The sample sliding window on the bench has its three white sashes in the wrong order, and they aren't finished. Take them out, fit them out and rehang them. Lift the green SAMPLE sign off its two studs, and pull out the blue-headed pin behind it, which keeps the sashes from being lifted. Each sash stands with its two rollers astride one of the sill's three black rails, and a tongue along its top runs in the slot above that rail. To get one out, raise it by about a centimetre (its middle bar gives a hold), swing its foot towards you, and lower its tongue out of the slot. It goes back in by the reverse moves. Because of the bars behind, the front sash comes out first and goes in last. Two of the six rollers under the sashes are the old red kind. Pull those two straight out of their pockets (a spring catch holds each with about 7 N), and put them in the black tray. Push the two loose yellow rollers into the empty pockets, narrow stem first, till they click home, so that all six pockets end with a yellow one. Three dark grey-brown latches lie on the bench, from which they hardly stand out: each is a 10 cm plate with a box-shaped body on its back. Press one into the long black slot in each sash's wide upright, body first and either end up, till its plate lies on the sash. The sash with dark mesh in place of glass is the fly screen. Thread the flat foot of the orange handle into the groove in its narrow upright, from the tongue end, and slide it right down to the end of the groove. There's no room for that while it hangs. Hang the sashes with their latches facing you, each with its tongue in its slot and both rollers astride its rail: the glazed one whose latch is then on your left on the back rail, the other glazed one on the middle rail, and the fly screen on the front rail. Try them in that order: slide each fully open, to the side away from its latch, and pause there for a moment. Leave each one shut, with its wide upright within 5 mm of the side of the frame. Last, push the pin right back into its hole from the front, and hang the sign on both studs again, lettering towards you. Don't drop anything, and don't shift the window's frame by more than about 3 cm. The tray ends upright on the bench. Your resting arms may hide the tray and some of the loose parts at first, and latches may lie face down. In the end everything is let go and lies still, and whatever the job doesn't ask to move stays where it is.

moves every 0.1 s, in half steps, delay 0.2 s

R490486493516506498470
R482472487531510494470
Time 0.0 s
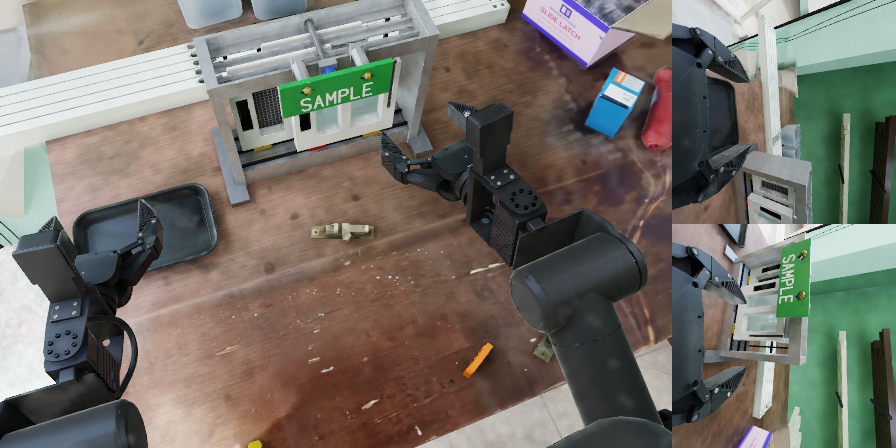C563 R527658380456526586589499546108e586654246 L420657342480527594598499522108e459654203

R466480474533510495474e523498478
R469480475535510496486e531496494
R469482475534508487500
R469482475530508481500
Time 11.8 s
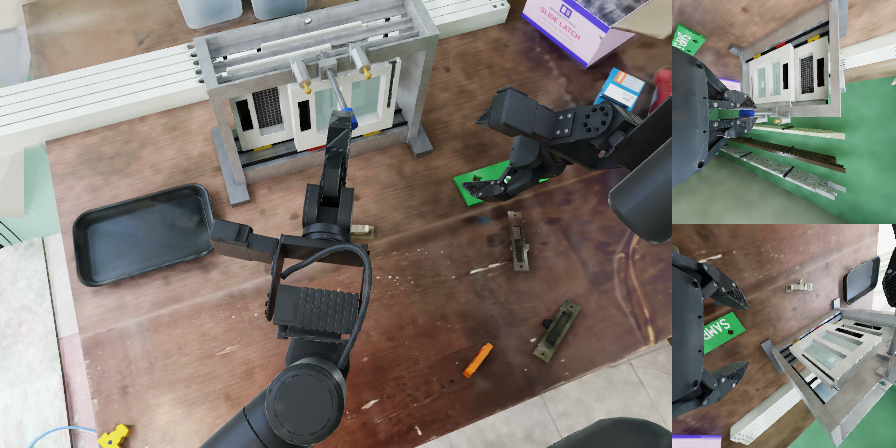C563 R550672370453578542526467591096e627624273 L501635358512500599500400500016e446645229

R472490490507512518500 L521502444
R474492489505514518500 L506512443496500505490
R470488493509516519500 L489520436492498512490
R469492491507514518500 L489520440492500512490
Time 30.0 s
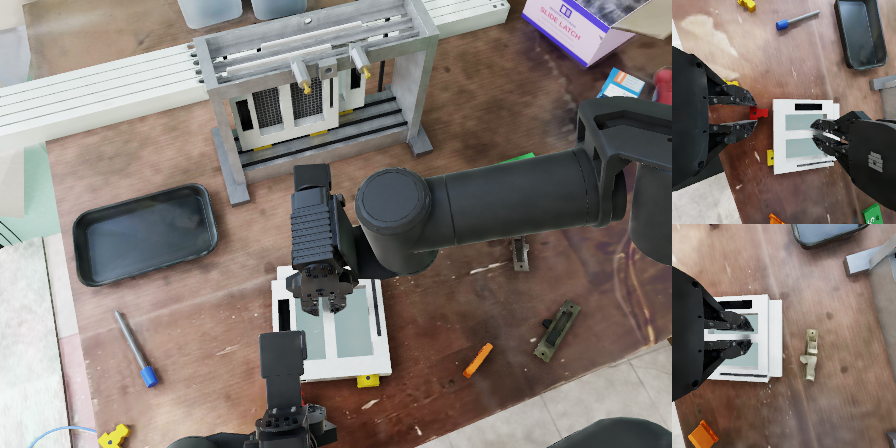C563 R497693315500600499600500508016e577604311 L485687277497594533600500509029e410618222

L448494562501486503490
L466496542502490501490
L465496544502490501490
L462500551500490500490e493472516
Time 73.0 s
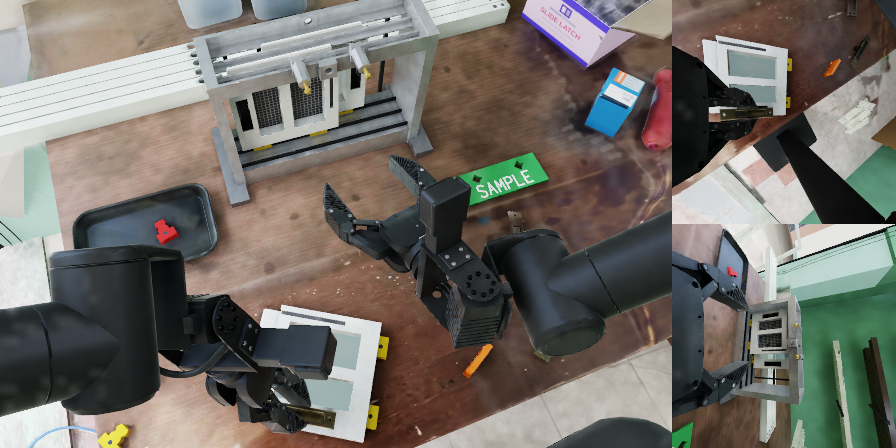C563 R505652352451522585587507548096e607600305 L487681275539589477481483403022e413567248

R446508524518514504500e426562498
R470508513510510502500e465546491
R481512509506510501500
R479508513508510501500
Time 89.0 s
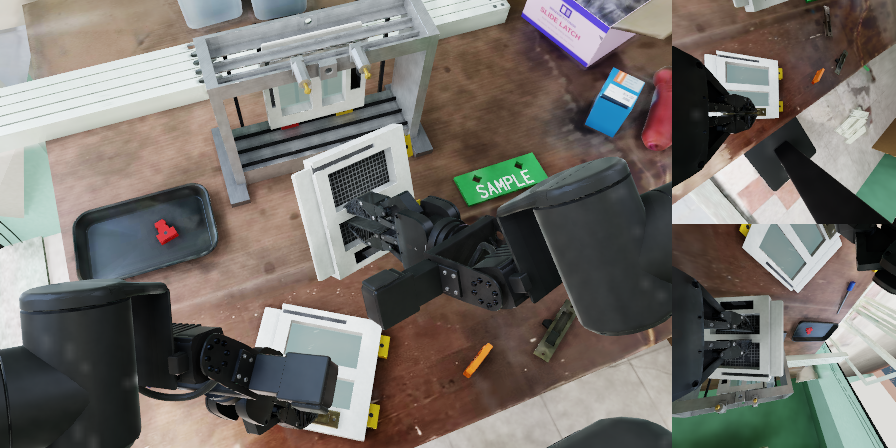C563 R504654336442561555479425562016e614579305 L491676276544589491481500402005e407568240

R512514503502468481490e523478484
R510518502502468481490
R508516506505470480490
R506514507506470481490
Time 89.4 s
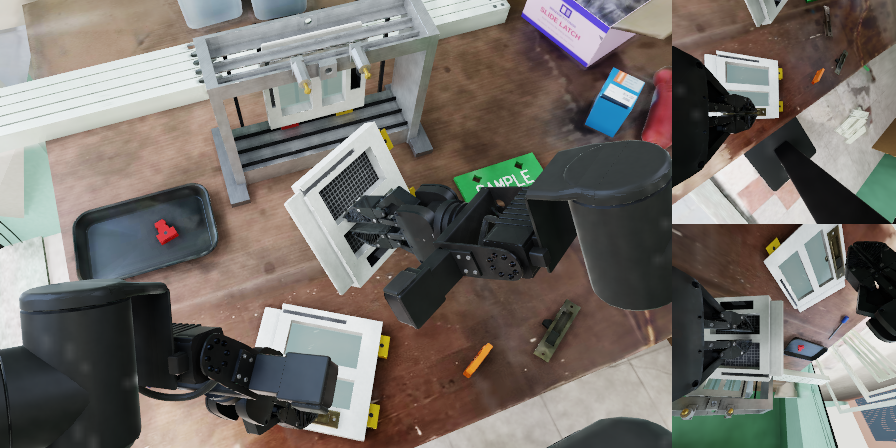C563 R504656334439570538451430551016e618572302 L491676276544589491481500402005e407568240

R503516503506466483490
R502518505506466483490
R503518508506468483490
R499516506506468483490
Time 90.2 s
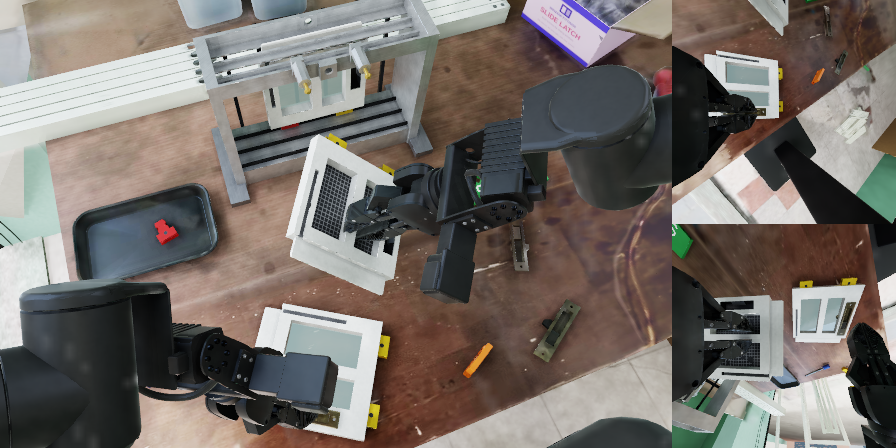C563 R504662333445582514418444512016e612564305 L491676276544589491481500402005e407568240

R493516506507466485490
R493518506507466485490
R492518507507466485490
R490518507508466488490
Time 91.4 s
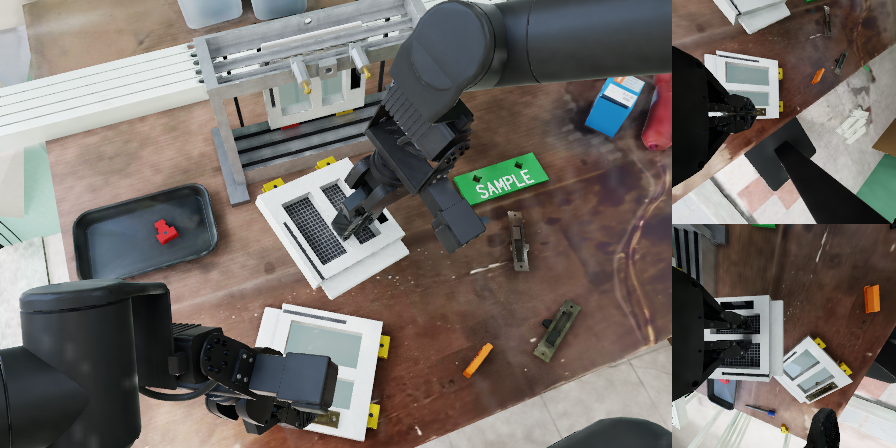C563 R502672335470595496423473441016e579562313 L491676276544589491481500402005e407568240

R488510501505478494490
R489506500503490499490
R493502497
R495502498
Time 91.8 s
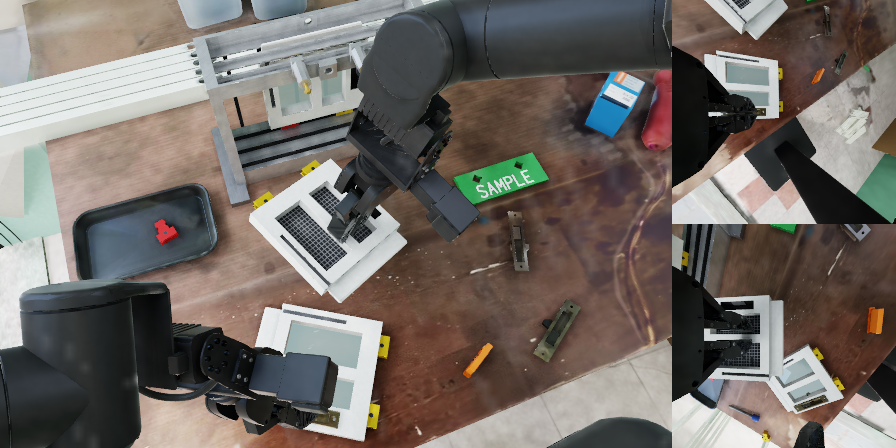C563 R501674336476597495432479430016e572563313 L491676276544589491481500402005e407568240

R494502499
R494500499
R494500499
R495500498
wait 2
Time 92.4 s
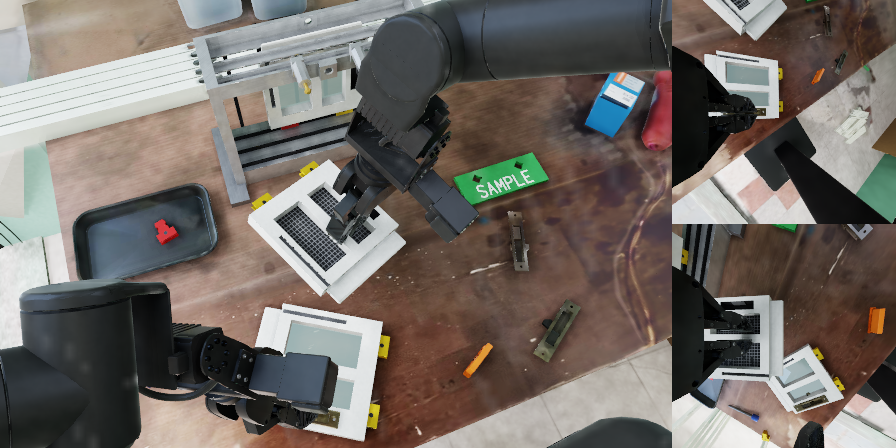C563 R501674336476597494432479430016e571563313 L491676276544589491481500402005e407568240

hold
R497508501503486493490
R497514503508470488490
R492518503508464486490
R492518503508464486490
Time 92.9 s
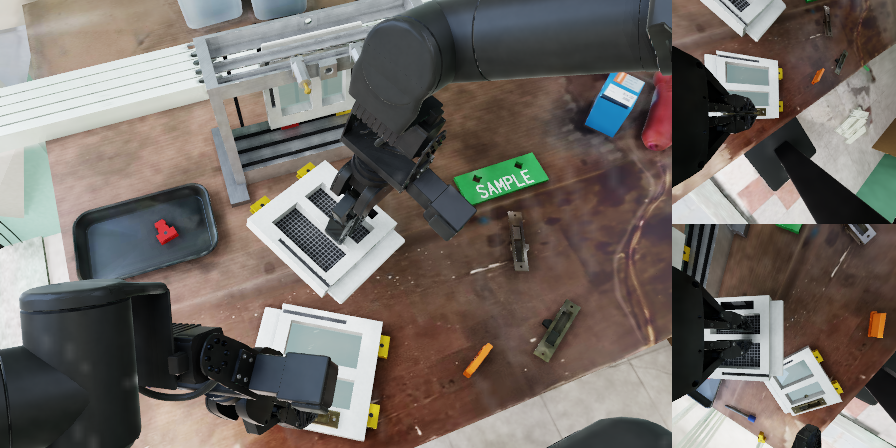C563 R500675336477597494434480427016e570563313 L491676276544589491481500402005e407568240

R492520503508464486490e449524492
R494520504508464486490e455528493
R491524500506464487490
R487526499506464487490
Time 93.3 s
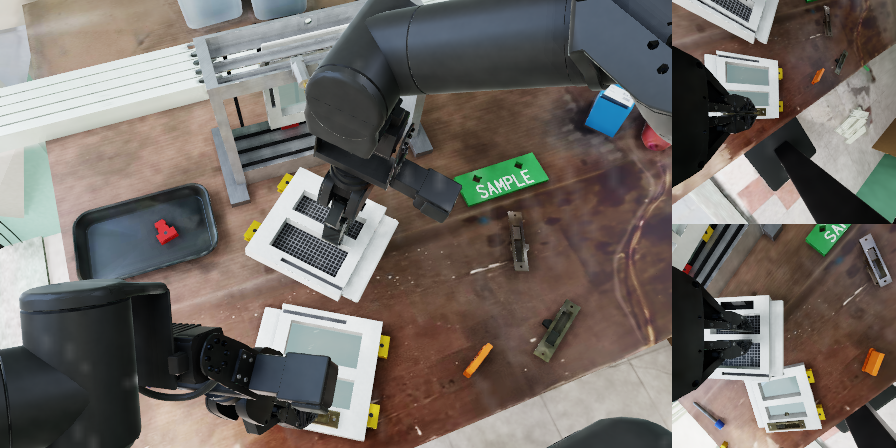C563 R499679337490599497458493410016e557566311 L491676276544589491481500402005e407568240

R496532500505476489490
R503534503505486494490e489536500
R505532504502492496490e502540505
R501526498498496499490
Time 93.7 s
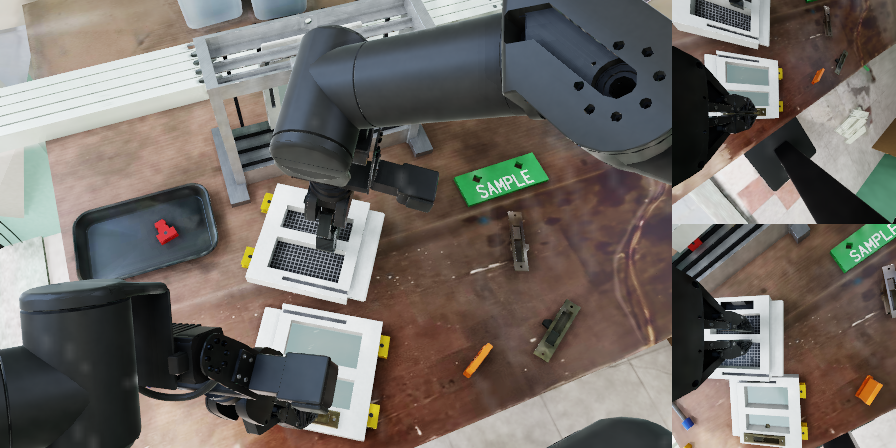C563 R497684337498600499478499403016e548570309 L491676276544589491481500402005e407568240

R498520499501496498490
R499518502
R502512501
R505512504e509524504
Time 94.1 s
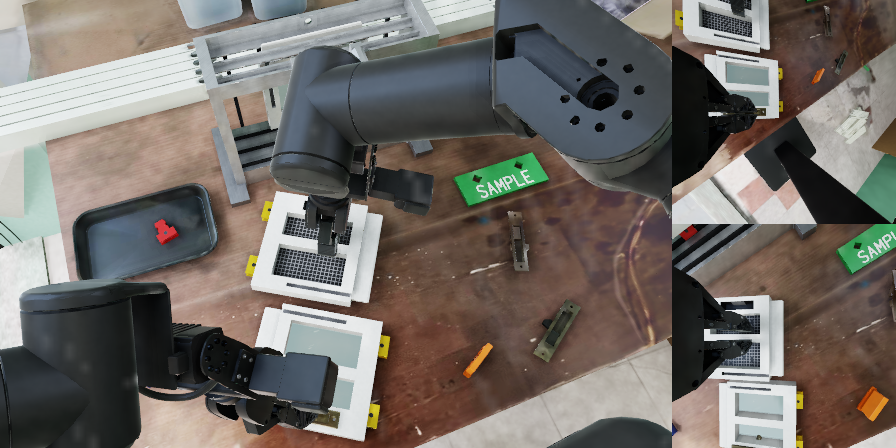C563 R497689337499600500481499402016e548575309 L491676276544589491481500402005e407568240

R505514504e509528504
R503516499
R503510499
R504502506
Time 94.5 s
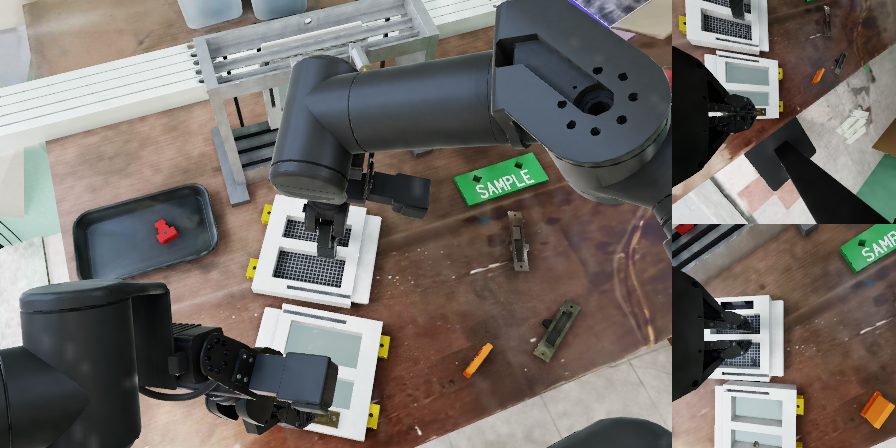C563 R497692337499600500482500402016e548579309 L491676276544589491481500402005e407568240

R505502504
R505502504
R505502504
R505502504
R504500502
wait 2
R502500501500498500517
R502500501500498500517
R500500500500500500515
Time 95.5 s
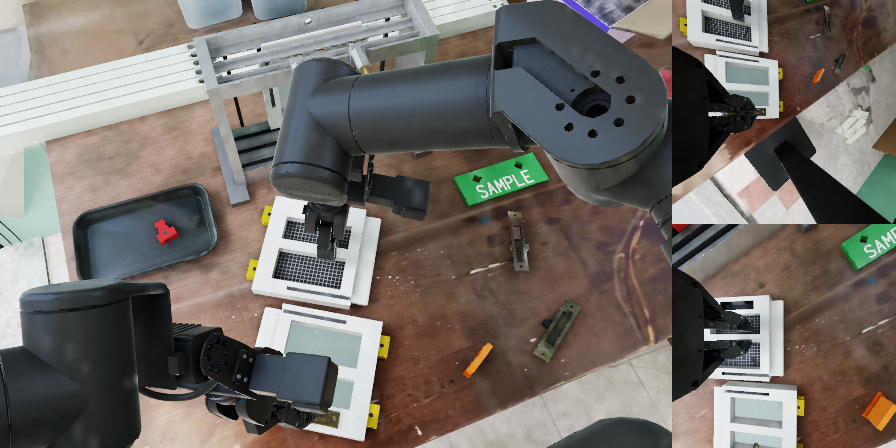C563 R497692337499600500482500402016e548580309 L491676276544589491481500402005e407568240

R498500499500500500507
R502456496498504499500
R505412494498508499500e525464509
R514420493496520498500e535476511
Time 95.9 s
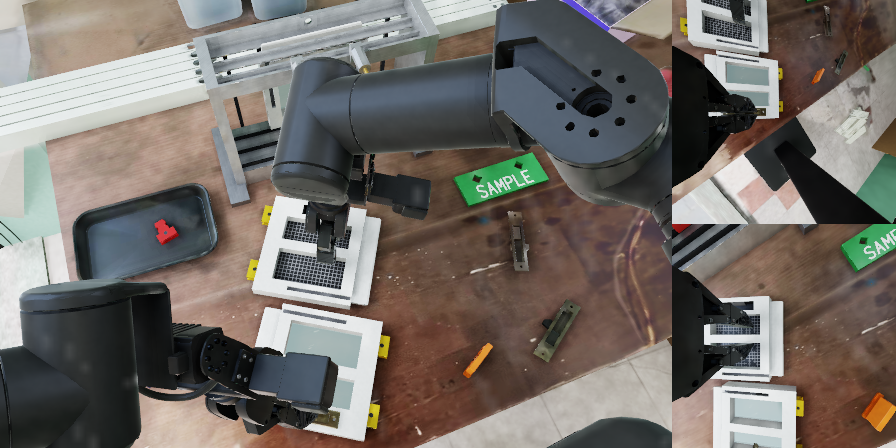C563 R498691337500600499481499402032e549579310 L491676276544589491481500402005e407568240

R522454479489532500500
R532486473487538499500
R535496476490538498500
R537502475488538497500
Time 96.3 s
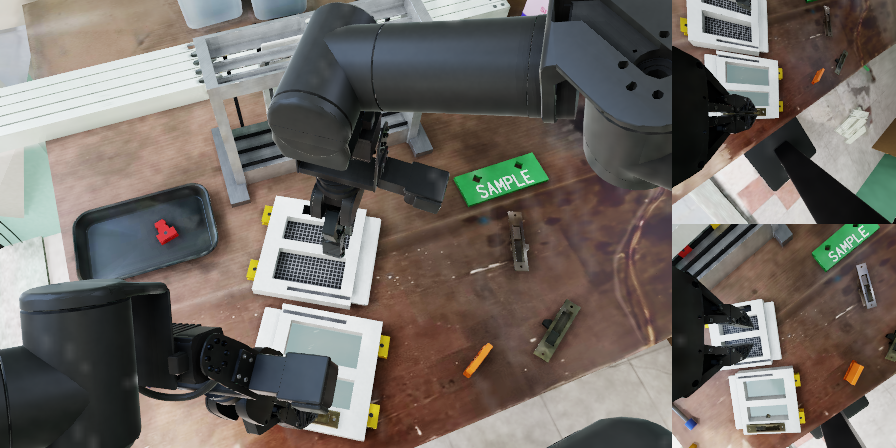C563 R502679333501600495465496406032e555575311 L491676276544589491481500402005e407568240

R537504475488538497500
R540506479489538495500
R541506477489538495500e550492507
R541506477489538495500
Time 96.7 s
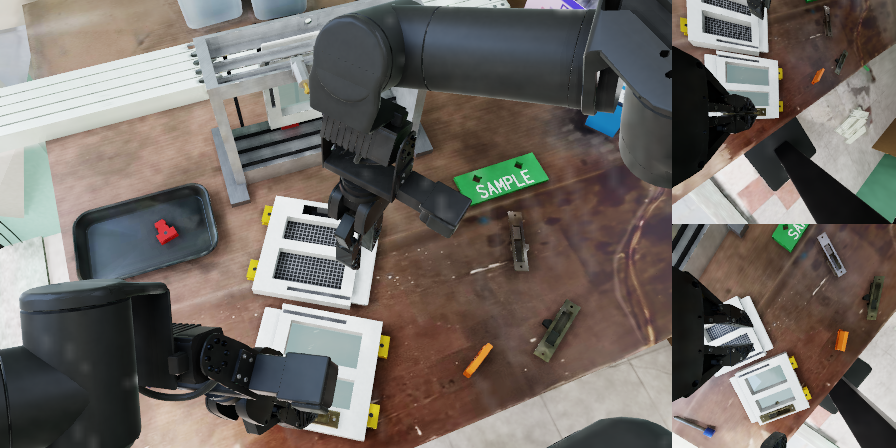C563 R508679328500599487441489420032e563577313 L491676276544589491481500402005e407568240

R547504479489536495500
R545504478489536495500
R542502475489538495500
R540502474489538495500
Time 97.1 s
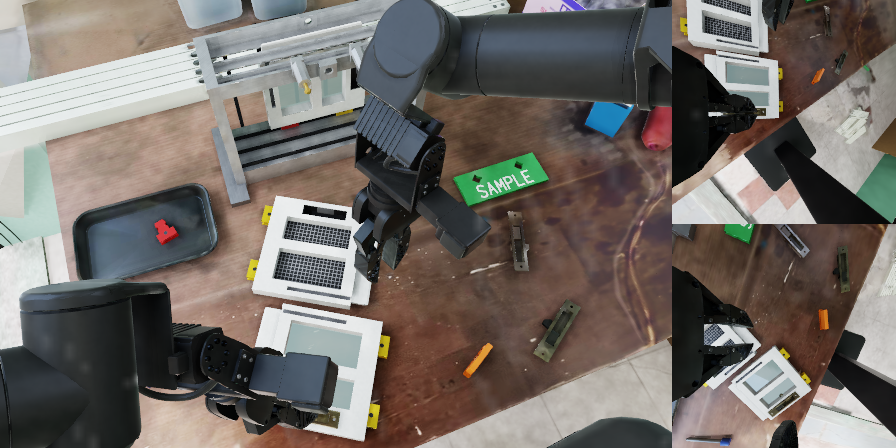C563 R515679323498598478422485440032e574576315 L491676276544589491481500402005e407568240

R542504475489536495500
R540504474489536495500
R539502471489538495500
R539502471488538497500
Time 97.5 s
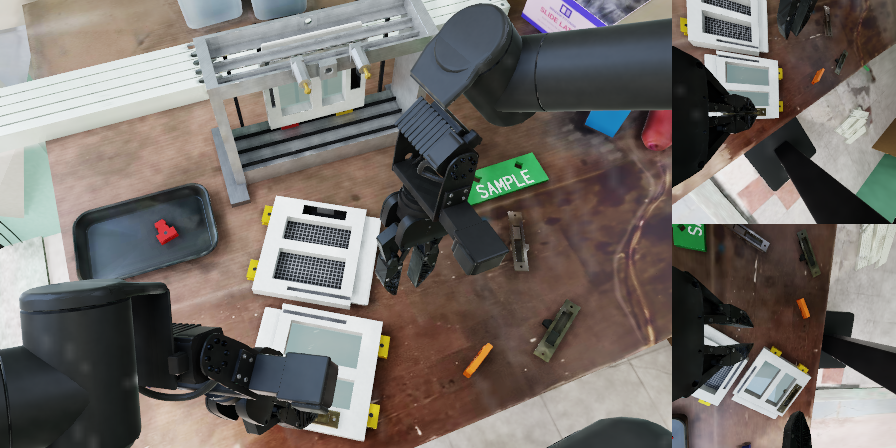C563 R522680318495596473409484461032e585575314 L491676276544589491481500402005e407568240

R539502471488536497500e577506480
R539502471489536495500
R535500470488538497500
R537500471488538497500
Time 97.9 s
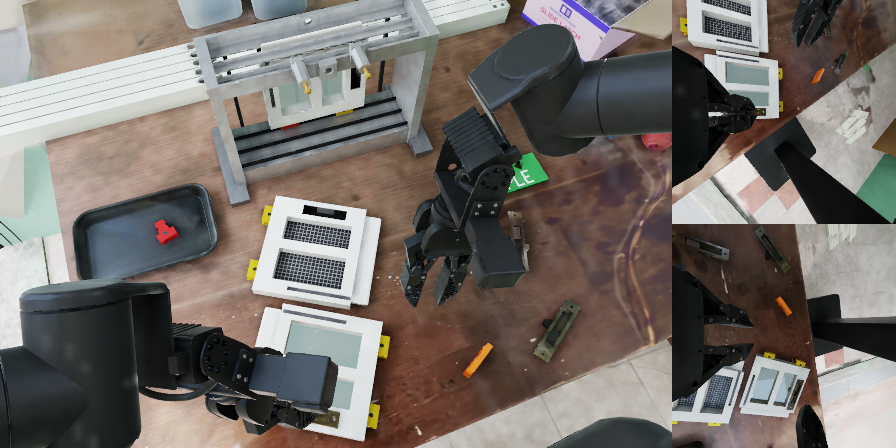C563 R530680313489594467401485492032e601574310 L491676276544589491481500402005e407568240

R538502473488538497500
R537502471488538497500
R537502471488538497500
R535500470488536497500
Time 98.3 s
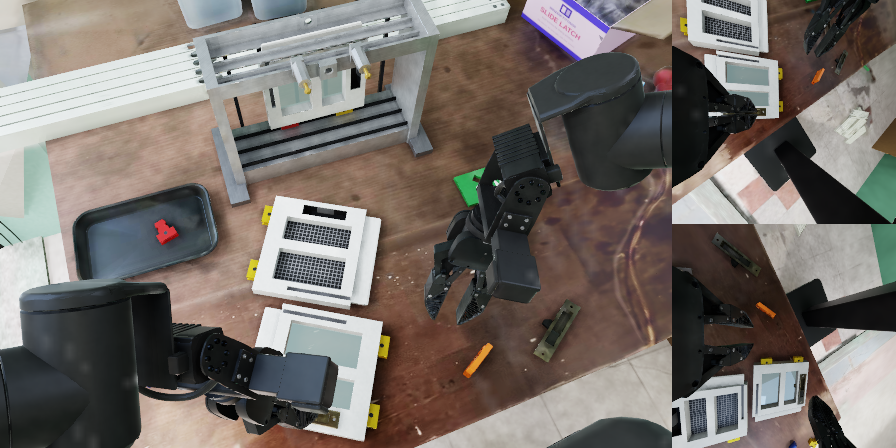C563 R537680307481591463403488520032e615575304 L491676276544589491481500402005e407568240

R535500472489536495500
R521500483495522498500
R518500484494520499500e538516464
R520500485494522499500
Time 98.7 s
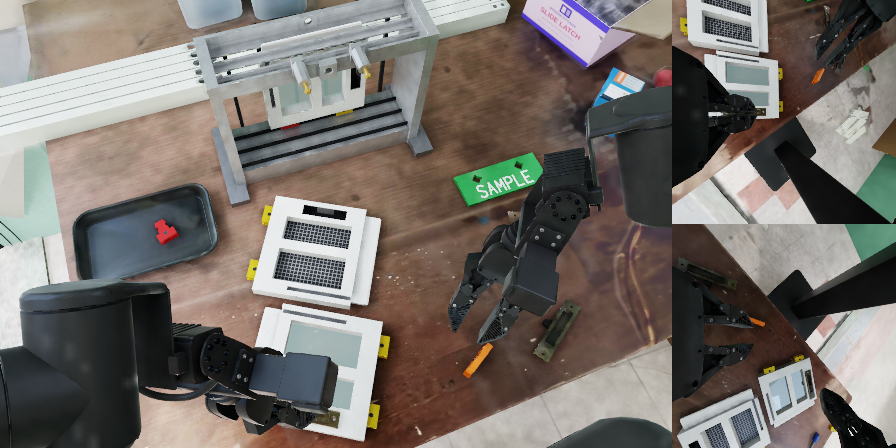C563 R544681302475589462410493544032e626577296 L491676276544589491481500402005e407568240

R522502481492524499500
R509500489496514498500
R509500491498510499500
R510498491496512500500
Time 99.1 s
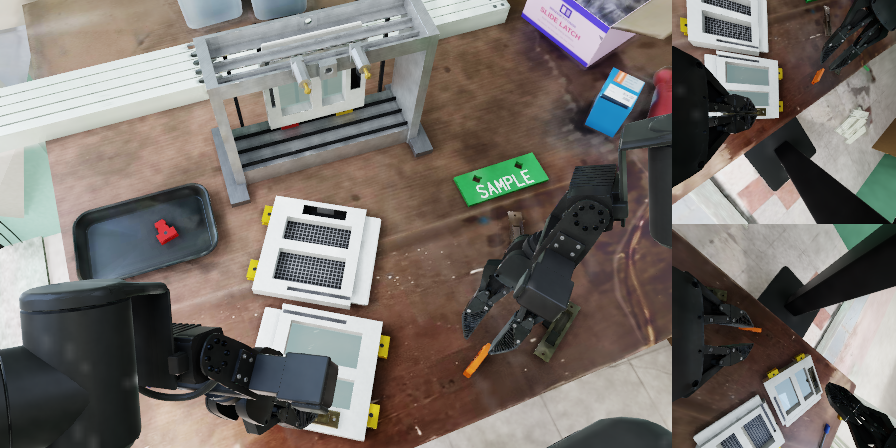C563 R548681299470588462418496557032e633579289 L491676276544589491481500402005e407568240

R513500490496514500500
R513502490496512498500
R511500490496512498500
R510500491496512498500
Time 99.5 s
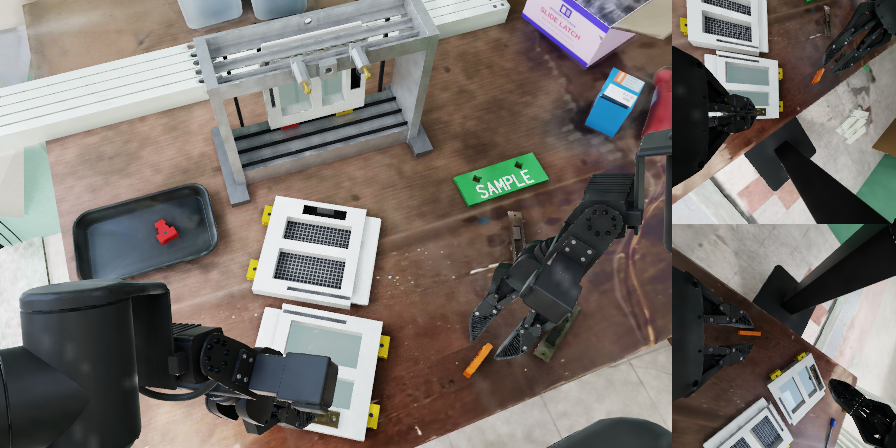C563 R550681298467587463423498563032e637580285 L491676276544589491481500402005e407568240

R505500494498506499500
hold
hold
hold
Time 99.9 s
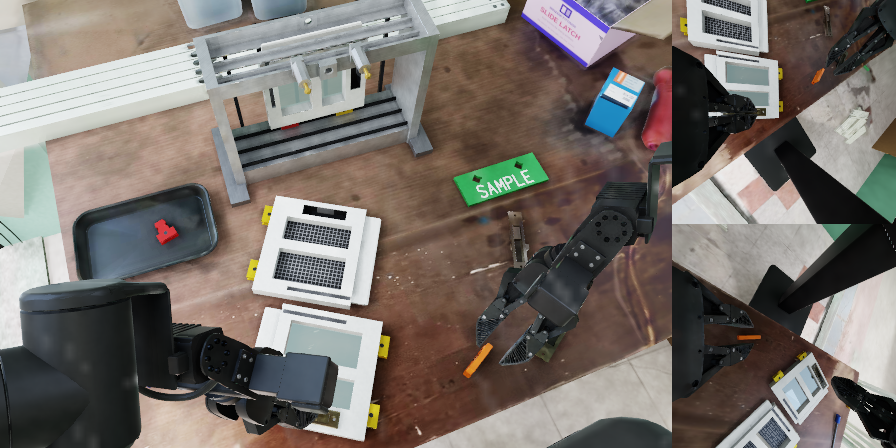C563 R551681296466587463427500568032e639581282 L491676276544589491481500402005e407568240

hold
R496522494 L494504528501498498529
R491542490 L489506559499498497529
R492552483498496499500 L486508575500500500523
R494538484 L488506576501500498508
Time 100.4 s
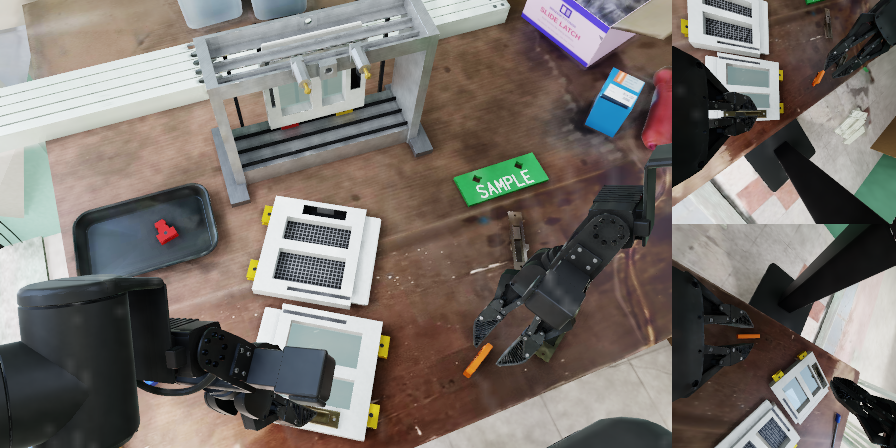C563 R550683296465587464427499568032e638581283 L490677279545589491481500402018e408569241

R497524488 L489506574
R497516492 L486508575
R497510497500500500468 L489508574e516532527
R501504498500500500468 L488508576501500498500e517536525
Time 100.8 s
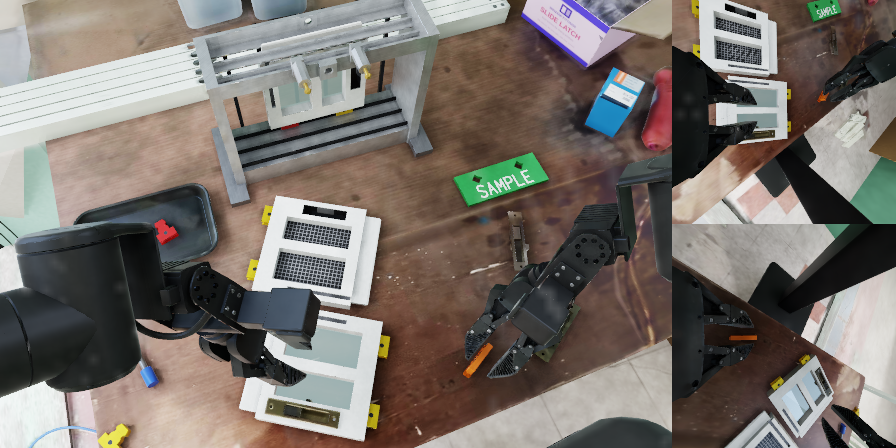C563 R549690294466586463426500567032e635582288 L487678293546588491482499402033e411572247

R500502500500500500476 L492506573
R500502500500500500493 L489508574
R500502500500500500492 L489508574501500498500
R500502500500500500492 L489508574
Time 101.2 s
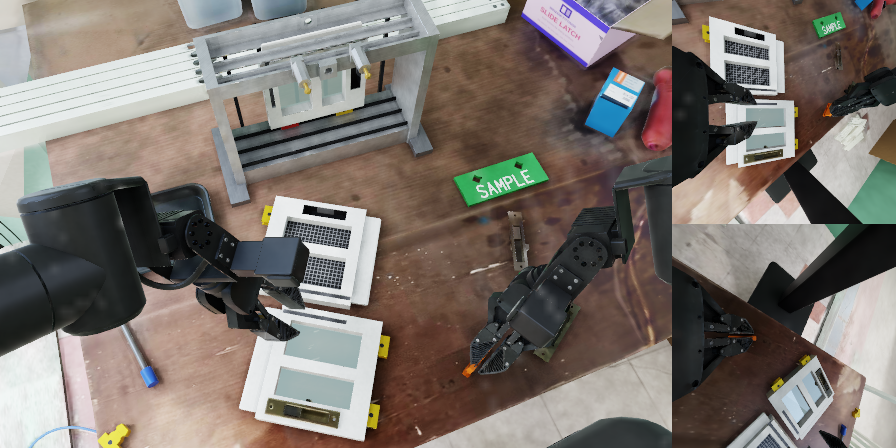C563 R549690294466586463426500567009e634582288 L484679308547588491482500402033e415577252

L489508574
L491506575501500498500
L491506575e543548530
R497472503500504500492 L489508574499500497500e550554531
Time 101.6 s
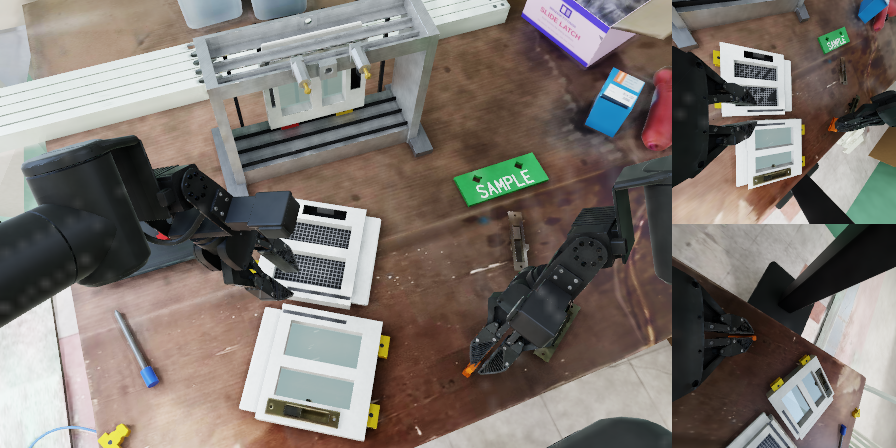C563 R549690294466586463426499567009e634582288 L482681322547588491481500402033e422583259

R491442505500506500492 L493508574
R484422511501508503492 L491510575
R486448511 L495506546
R465472524502518505492 L499504517
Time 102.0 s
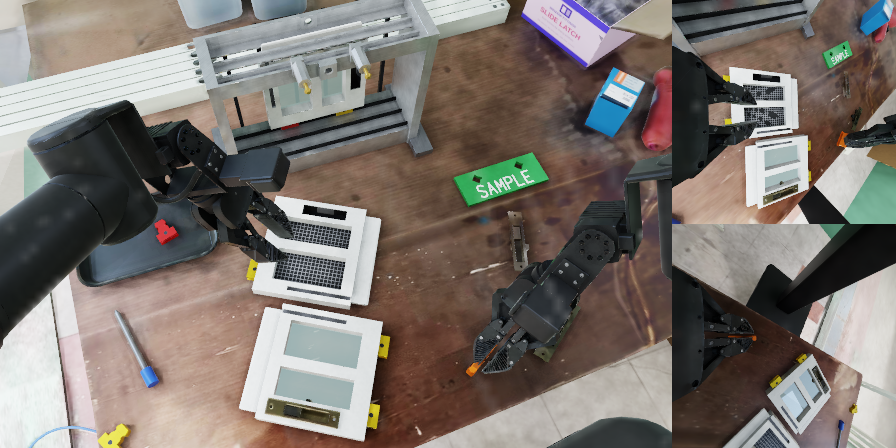C563 R549684293466586463428501569009e636581285 L479682336548587489480499402033e432592265

R448482534499532506492
R437484538500536509492
R437490538500536509492
R439494534499536508492
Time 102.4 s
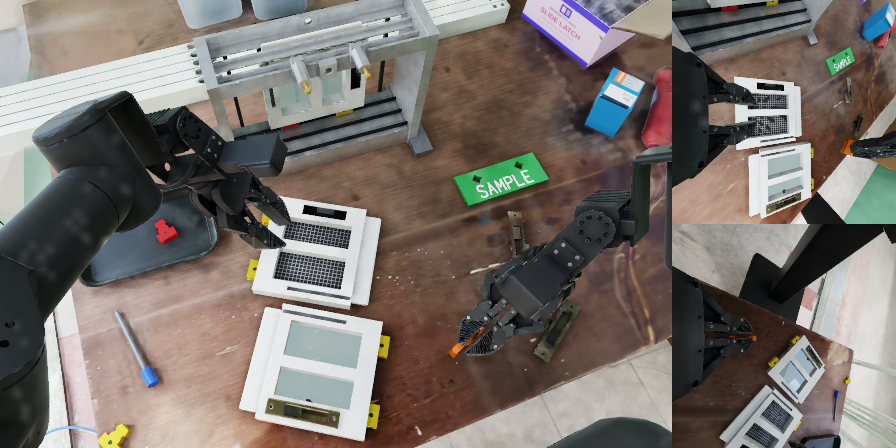C563 R542679298459585468438499578009e638580284 L479682340548587490481499402033e438595268

R439494534499536506492e478506525 Le495508496
R439496534499536506492e477510527 Le494510495
R435494532499536508492
R440498530497534507492
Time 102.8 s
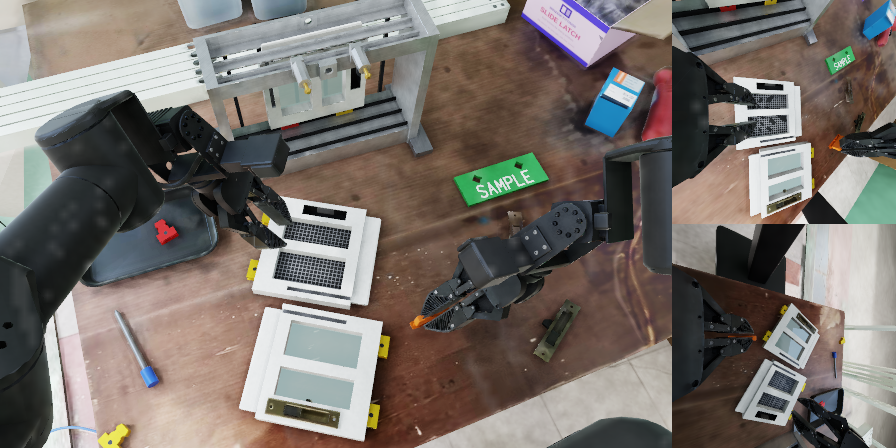C563 R530677306447583482462496593009e634580289 L479682340548587490480499402033e438596268

R449498530498530505492
R462500522500522504492
R475510513500512504492
R483520508499508502492
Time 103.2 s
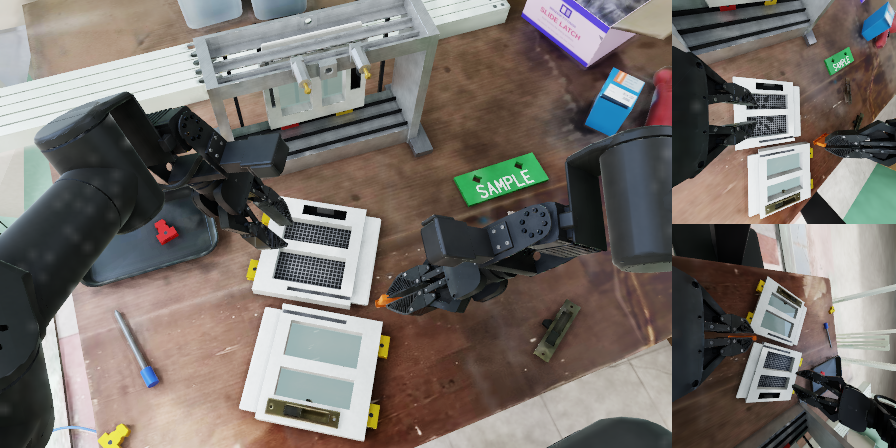C563 R518677314439579496489497599009e628581295 L479682340549587490481500402033e438597267

R489522506499506502492
R488516501499504502492
R492512503
R490510502500502500492
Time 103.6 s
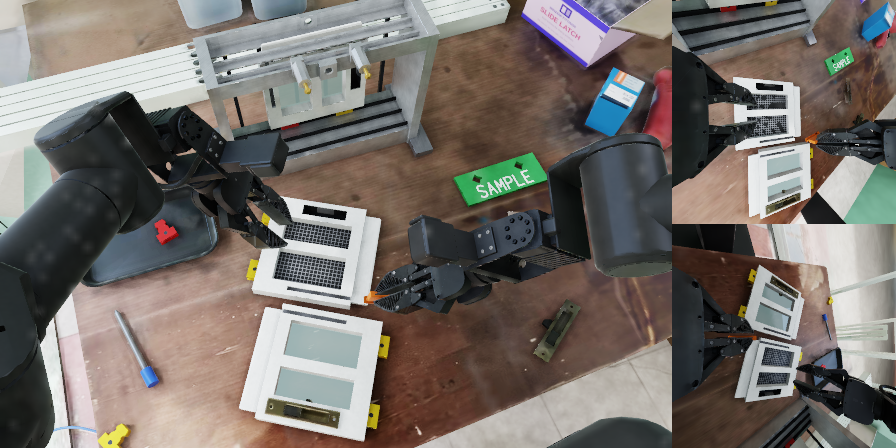C563 R515681315438578500495496600009e625583298 L479682340549587490481500402033e438597267

R489510504499504502492
R489510504
R494510504500502500492
R495502502
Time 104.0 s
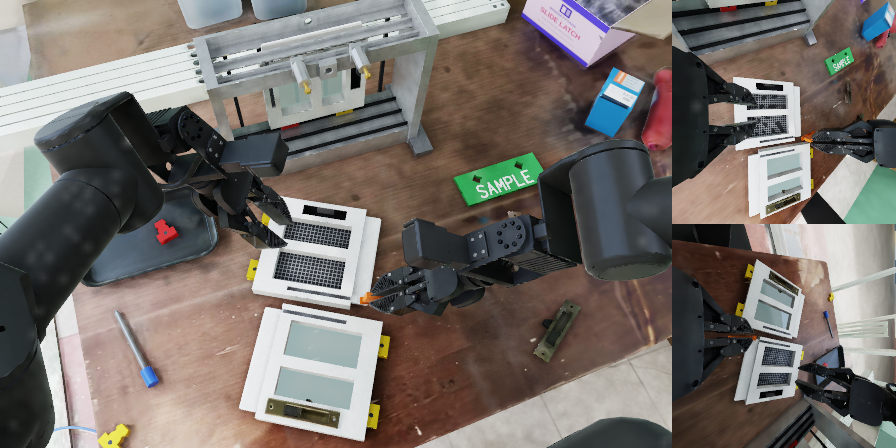C563 R513683316438578501497497600009e623584299 L479682340549587490481500402033e438597267

R496498500
R497496501
R497496501
R497496501
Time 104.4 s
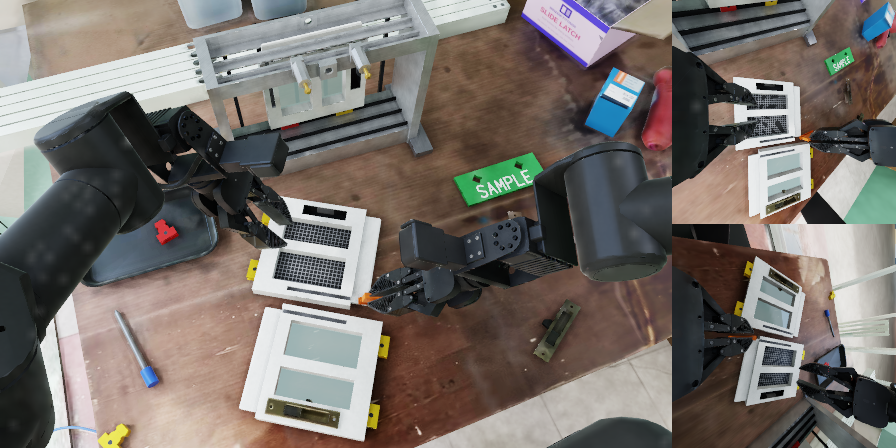C563 R513684316438578501498497600009e622585299 L479682340549587490481500402033e438597267

R497498501
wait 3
R500500500 L512522499501498498500
R500504500 L519538497
R500504500 L523542493
R502504501 L520530496500498500500
R504506502 L512524497
R504508500 L511520496
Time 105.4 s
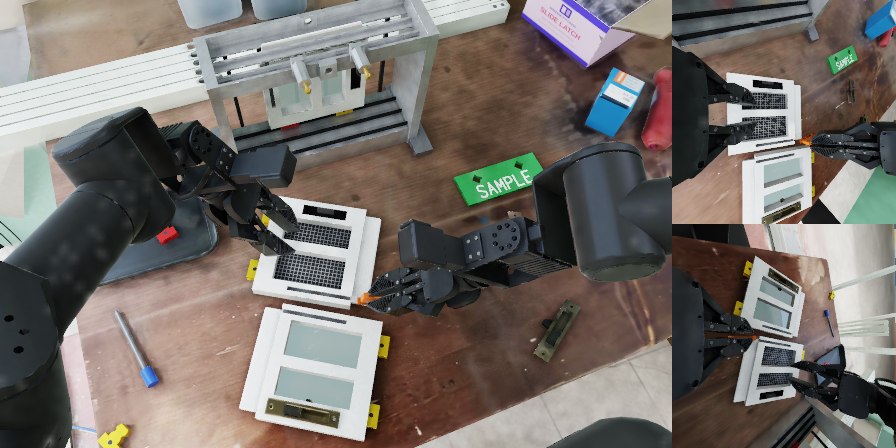C563 R513685316438578501498497600009e622585300 L482688340550586491482500402033e440600267

R504508500 L508514497
R504508500499498497492 L504506500500502500467
R504508500 L502502501500500500467
R502512501 L504500502500500500475
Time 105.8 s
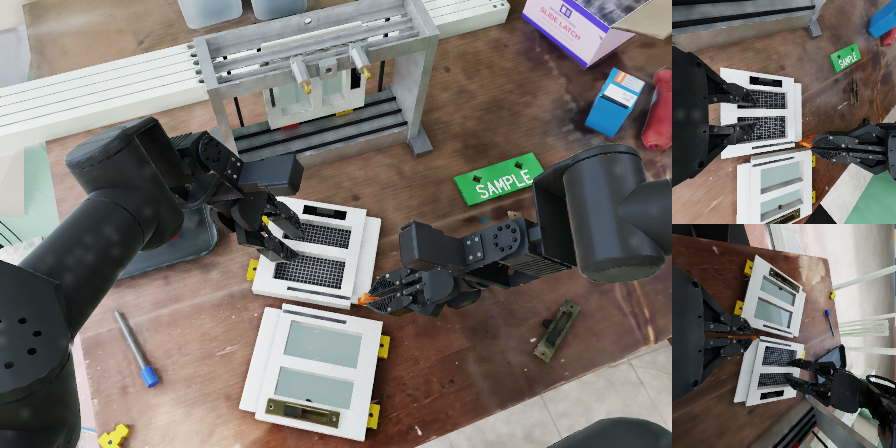C563 R513685316438578501498497600009e622585300 L484691339550586491483500401029e441602267

R500516500 L504500500500500500485
R498516499 L502500501500500500485e498510495
R496510500 L502500501500500500485e498510495
R490506502
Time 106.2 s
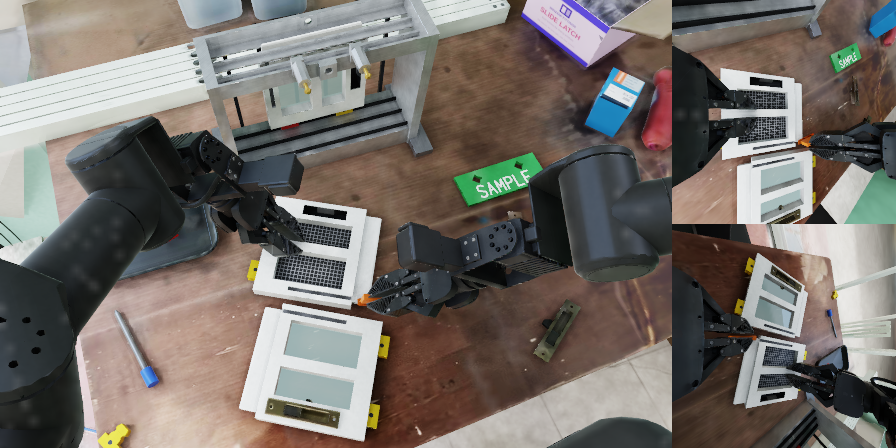C563 R513687316438579501497497600009e621586300 L484691339549587491483500402016e442602267

R496506500
R501506498
R505506498
R505506498
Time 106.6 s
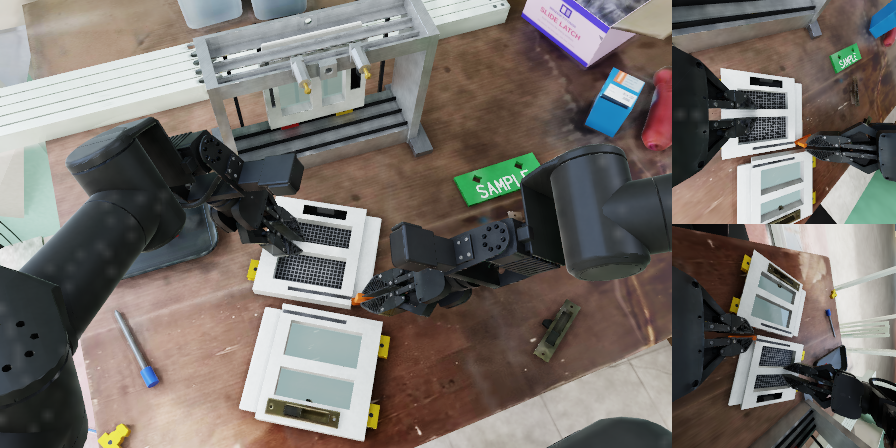C563 R511687317438578501497497600009e619586301 L484691339549587492483500401016e441603267

R505506498
R505506498
R505506498
R505506498
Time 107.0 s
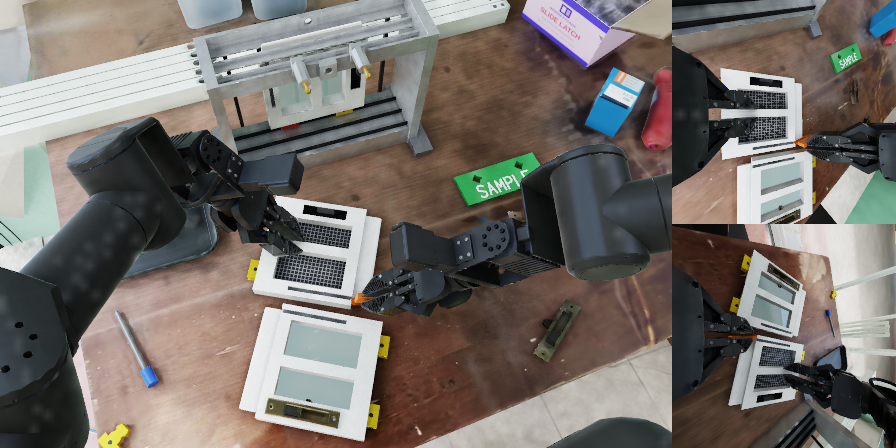C563 R511687317438578501497497600009e619586301 L484691339549587491483500401016e441603267

R505506498
R505506498
R505506498
R505506498
R505506498
R505506498
R503506499
R498506499
R499506502
R501506507
R502506510500506500492
R503506512500514500492
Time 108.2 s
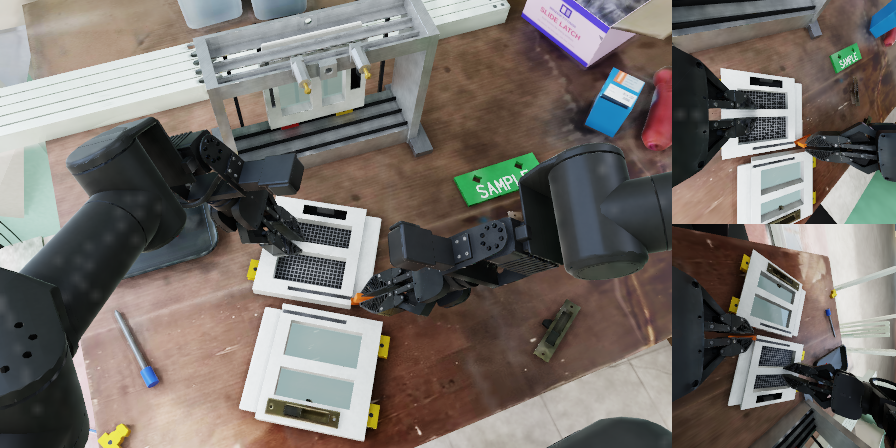C563 R510687317438578500497497600009e619586302 L484691339549587491483500401016e441603267

R502506505503526499492
R501506498501534498492
R500502496499520493492
R496500498497506488492
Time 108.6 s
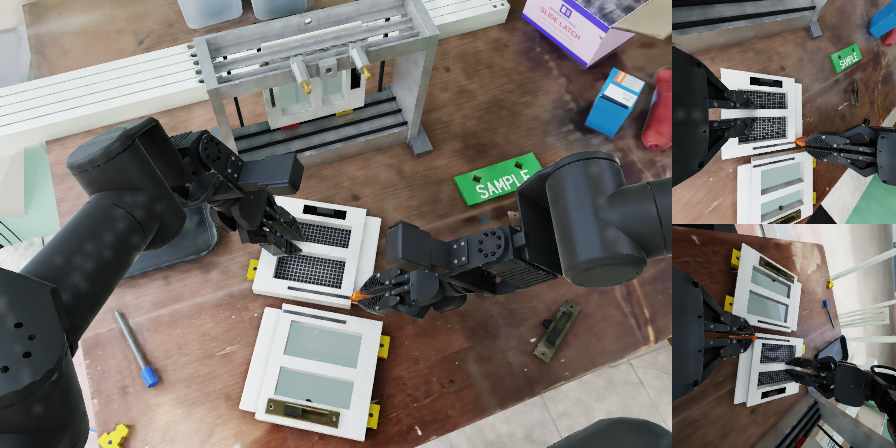C563 R510687317438578508510497599009e618587302 L483691339549587492483500401016e441603267

R493498501495502487492
R490496502495502487492
R488494501495500487492
R484492502497500488492
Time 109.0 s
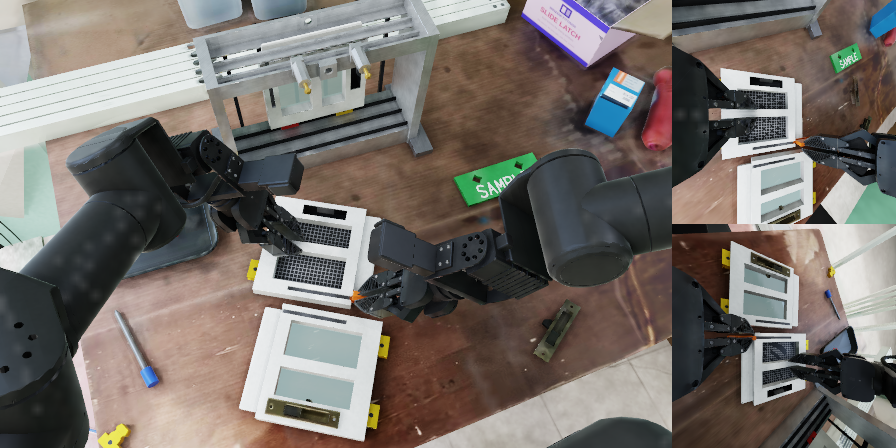C563 R509687317444582511517499599009e615587304 L484691339549587492483500401016e441603267

R486494502
R488494501
R497496503
R497496501
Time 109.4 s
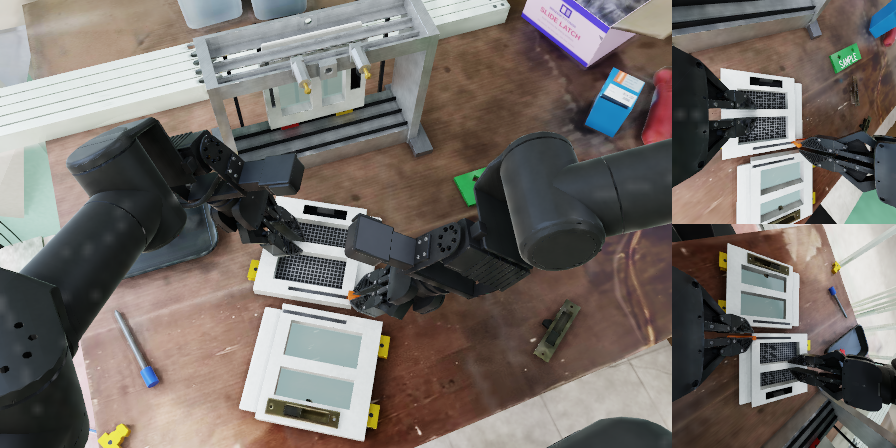C563 R508687317452587509517500598009e608585308 L484691339549586492483500401016e441603267

R497496501
R497496503
R497496503
R497496501
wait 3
R480498504
R459498508
R445498510
R443496510
R440494512 L508500497
